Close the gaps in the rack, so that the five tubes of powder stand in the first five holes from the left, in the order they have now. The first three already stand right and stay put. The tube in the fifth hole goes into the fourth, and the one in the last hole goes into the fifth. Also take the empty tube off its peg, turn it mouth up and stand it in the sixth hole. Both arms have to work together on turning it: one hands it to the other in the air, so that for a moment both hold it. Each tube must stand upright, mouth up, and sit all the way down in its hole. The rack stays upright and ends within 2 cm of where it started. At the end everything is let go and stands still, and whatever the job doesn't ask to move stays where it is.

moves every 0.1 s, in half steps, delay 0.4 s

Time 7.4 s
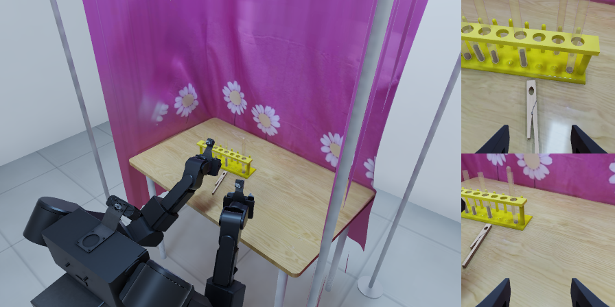C534 R512696473524521595597500475044e497751383 L485704529535551578591500459045e415733470

B516486512
B516487512
B516487512
B516487512
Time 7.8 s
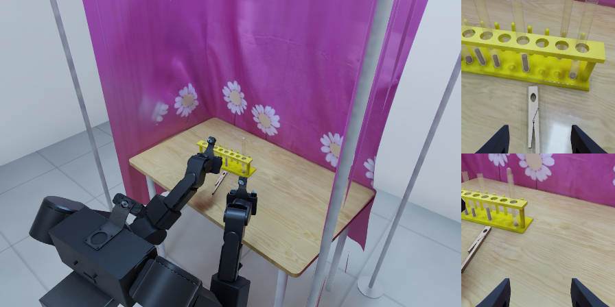C534 R515696477522521595597500477044e502751387 L486704532533551579592500461045e418733472

B516487512
B516487512
B516487512
B516487512
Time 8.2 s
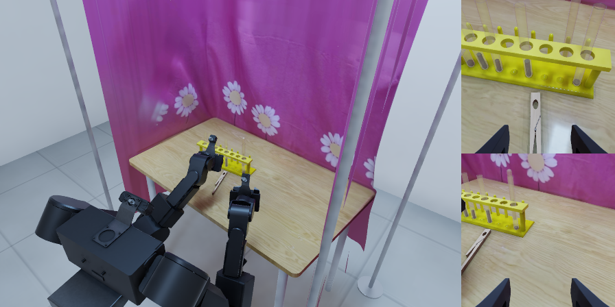C534 R517696481520521596598500480044e506751391 L486704536532551580593500463045e420733474

B516487512
B516486512
B516486512
B516486512
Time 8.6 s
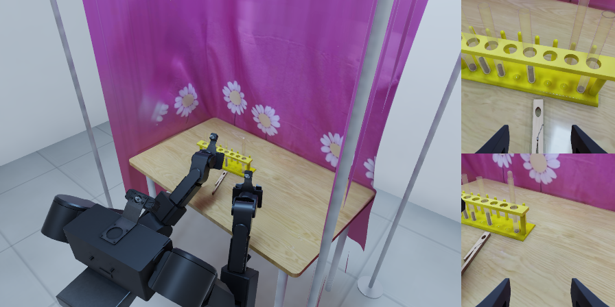C534 R519696485518521596598500482044e510751395 L487704539530551581594500465045e422733476

B516487512
B516487512
B512490508
B508493505
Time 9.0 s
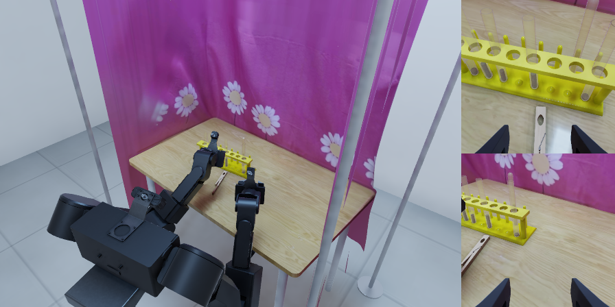C534 R520696489516521596599500484044e514751399 L488704543528551581595500467045e424733478

B504496502
hold
hold
hold
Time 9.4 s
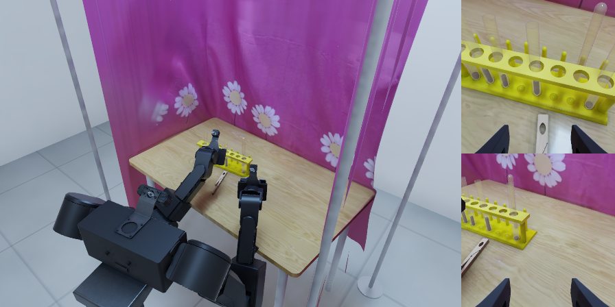C534 R522696494513521597599500487044e518751403 L488704546526551582595500470045e426733480

L506502521
L510506542
L512508563498500501500
L511506578e492458542
L507508580e488454547
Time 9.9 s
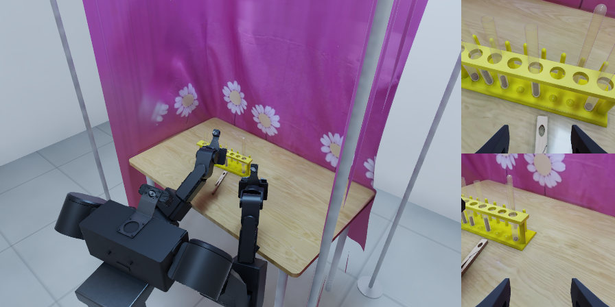C534 R523696494513521597599500487044e519751404 L489704547526550582595500469045e427732481

L495508556502496508500
L503510541
L510508537
L508502543499500503500
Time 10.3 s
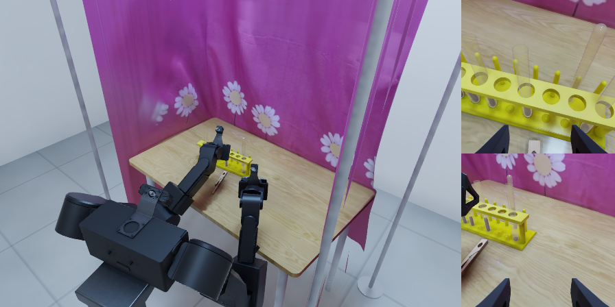C534 R523696494513521597599500487044e519751404 L493705555530550581594497467045e428728484

L506498538e495468525
L502500530e492470524
L495498530
L496500522
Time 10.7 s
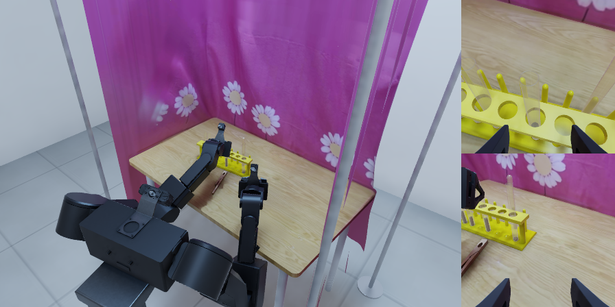C534 R523696494513521597599500487044e519751404 L495706566528550582595500468045e427723489

L498500519
L501498520
L502496521
L503494519e493476517
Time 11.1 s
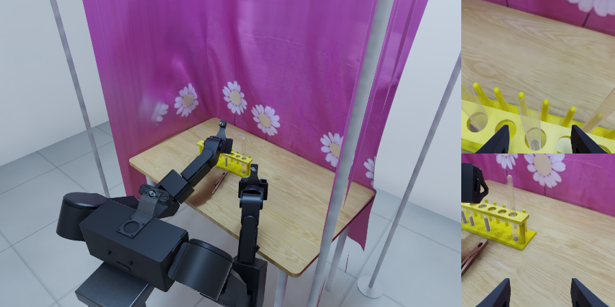C534 R523696494513521597599500487044e519751404 L496706570528550582595499468045e427718492

L501496511e492482515
L492492511
L489494510
L493496508
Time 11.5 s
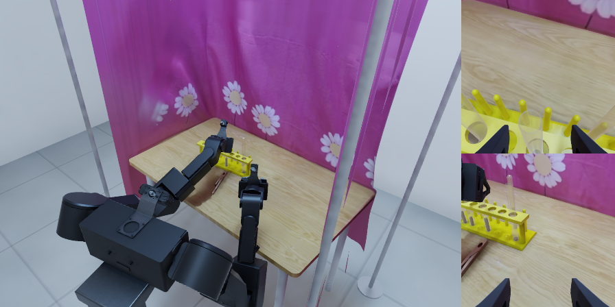C534 R523696494513521597599500487044e519751404 L497707573528551581595499468045e427716493

L493496508
L494496505
L496494505
L496494505
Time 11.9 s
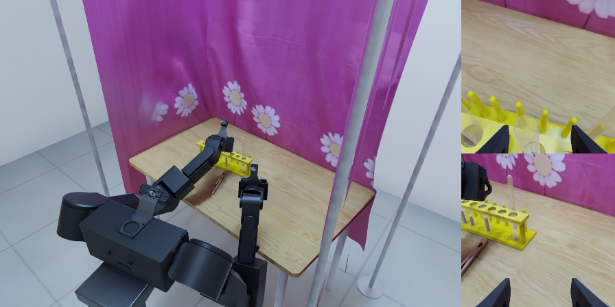C534 R523696494513521597599500487044e519751404 L497707573529551581595499467045e427714494

L496494505
L496494505
L496494505
L497496504
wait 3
L498500501500500500462
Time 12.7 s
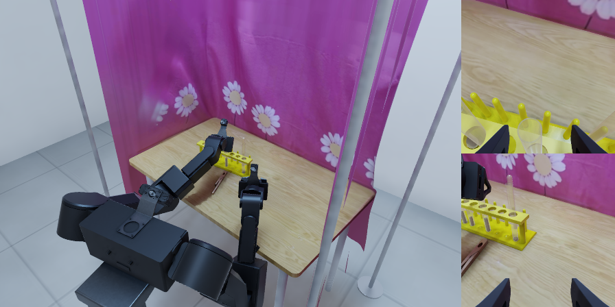C534 R523696494513521597599500487044e519751404 L497707574528550582595500468045e426714495

L498500501500500500462
L500500500500500500475
L500500500500502500494
L500500500500502500494
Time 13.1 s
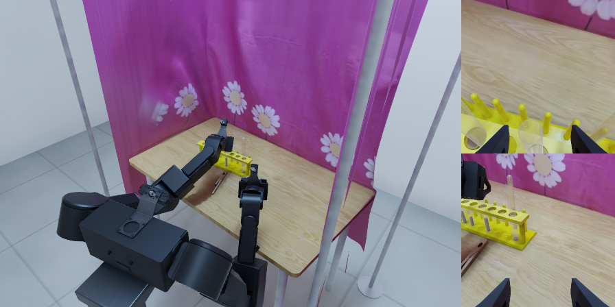C534 R523696494513521597599500487044e519751404 L497706574528550582595500468038e426714495

L498500501500500500494
L500482500
L502466499
L504432498
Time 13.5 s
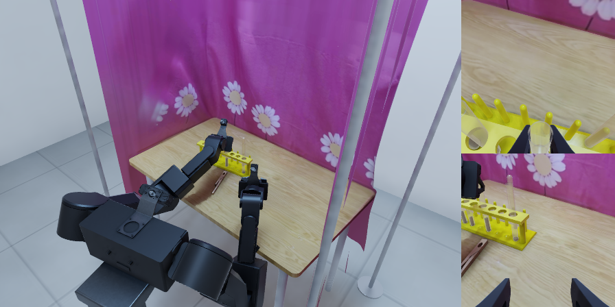C534 R523696494513521597599500487044e519751404 L496706574528550582595500468014e426714495

L504412498
L501400502
L499400503
L496422502
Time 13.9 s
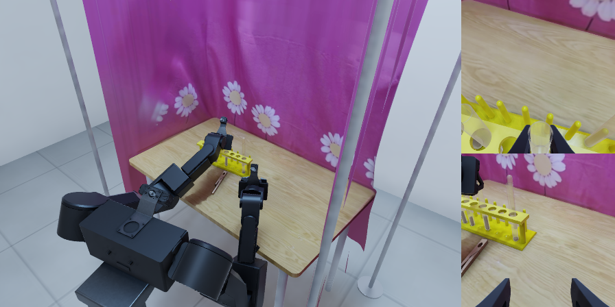C534 R523696494513521597599500487044e519751404 L496703574528552581595500468014e427712496

L492442502506500499490
L481478507506498499490e480488513
L477496507506498499490e472500512
L480498506507502501490
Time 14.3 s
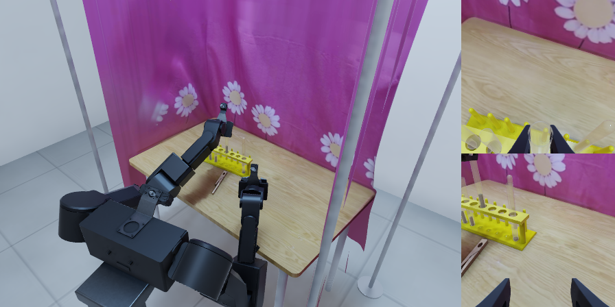C534 R523696494513521597599500487044e519751404 L497686574528551581595499467014e428703500

L488496499506502499490
L497504495
L495506496
L492510497502502499490
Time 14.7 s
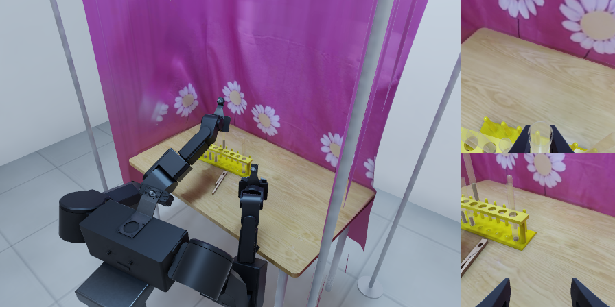C534 R523696494513521597599500487044e519751404 L493682577526548583595501469014e425699502

L488512499504502498490
L492518497
L497522495
L503518492
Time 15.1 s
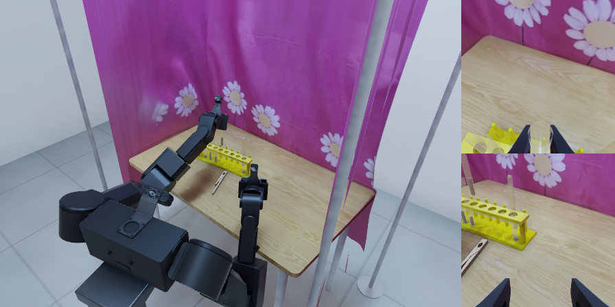C534 R523696494513521597599500487044e519751404 L491679577527545585595502469014e423699503

L504516494
L504516494
L504518494
L504518494
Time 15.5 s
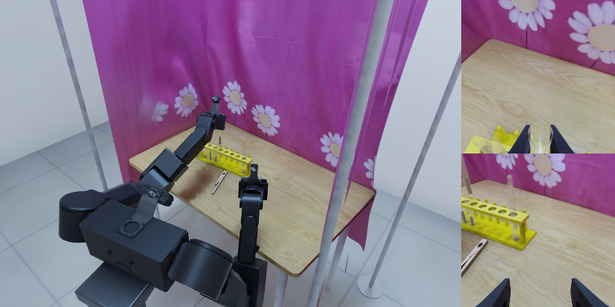C534 R523696494513521597599500487044e519751404 L489679578527544586595502470014e421700503

L504518494
L504518494
L502514495
L503506496
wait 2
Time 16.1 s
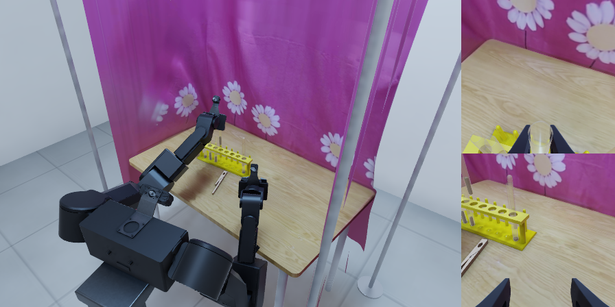C534 R523696494513521597599500487044e519751404 L489680578527544586595502469014e421701503

L501508497
L501518497
L501546497498500501490
L499568498
L499582498
L499584498
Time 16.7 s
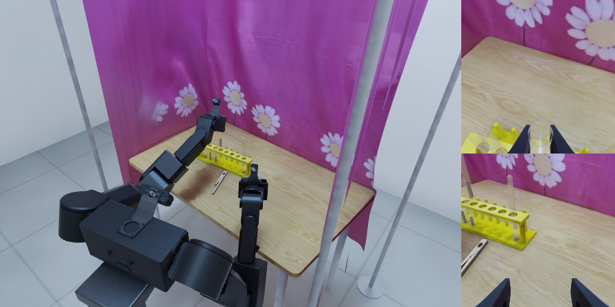C534 R523696494513521597599500487044e519751404 L489681577527544585595502469014e421702502

L501550497
L501548497
L503552501
L502566499
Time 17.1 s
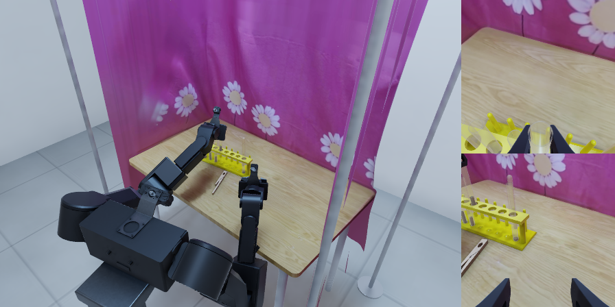C534 R523696494513521597599500487044e519751404 L489693577528544585595502468014e420709500

L500564496
L502538499
L502524499
L502524499496500500514
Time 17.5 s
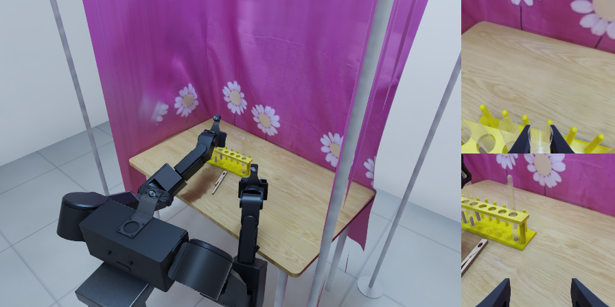C534 R523696494513521597599500487044e519751404 L489700577528542586595502468014e419714498

L500524500494500501511
L500524500494500501509
L500516500
L502512499
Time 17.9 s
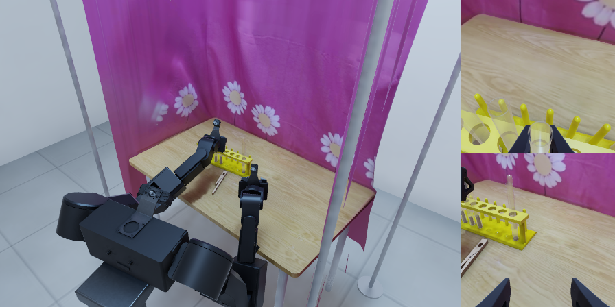C534 R523696494513521597599500487044e519751404 L489706577528543586595502468014e418717496

L502512499
L497504486
L492498471
L494480449
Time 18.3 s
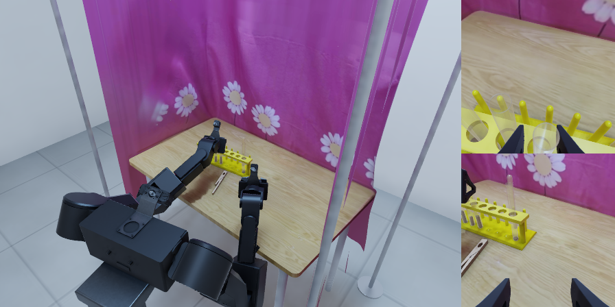C534 R523696494513521597599500487044e519751404 L489708577528544585595502468023e418717496

L492466437
L501468450504502500500
L526480458502502499525
L544490459498498501525
L548492462498502501515
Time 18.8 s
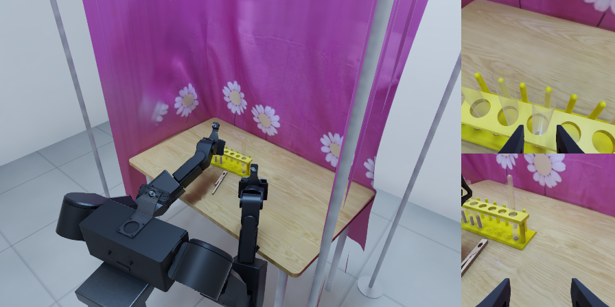C534 R523696494513521597599500487044e519751404 L488708570527547584595501468023e417720495

L569490456
L566494462498500501500
L567496464
L573488463498502501500e552468496
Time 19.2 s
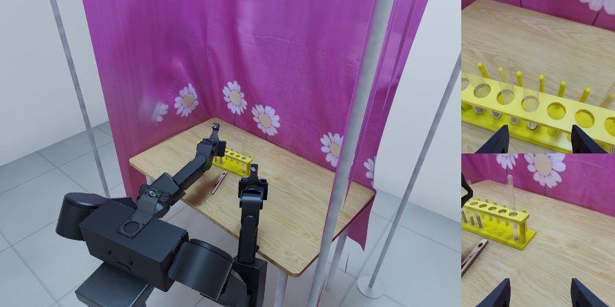C534 R523696494513521597599500487044e519751404 L488705564526548584596501470045e417721494

L569480467e549460500
L561482474
L556488487
L549492509
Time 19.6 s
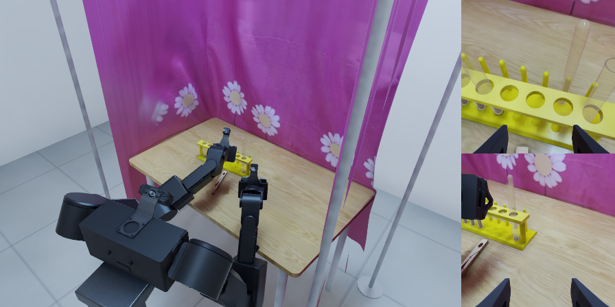C534 R523696494513521597599500487044e519751404 L499707556527550582595500468047e426721491

L538492526
L527488527e517454516
L515490529e507456519
L509484527505500504500
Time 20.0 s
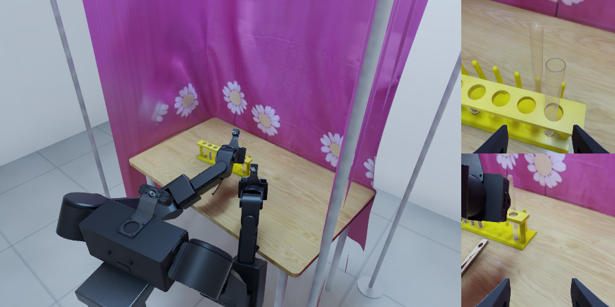C534 R523696494513521597599500487044e519751404 L510706552527549583595500468047e434715490

L502490526
L500494522
L500490522
L504486521e503468514
